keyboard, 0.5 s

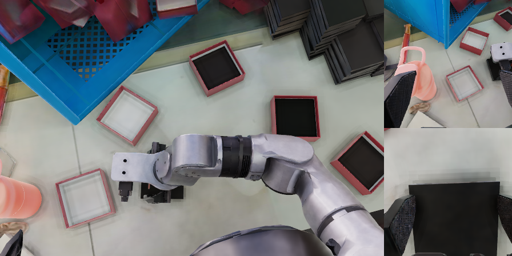R -82 702 92, -37 93 3, 5 -1 100, 74. L -253 449 -7, 11 58 81, 99 -1 -13, 82. Camera 714, 0 96 26, 100 0 0

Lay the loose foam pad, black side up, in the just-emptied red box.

R> a5 r22 s2 k1 q2 j2 x4
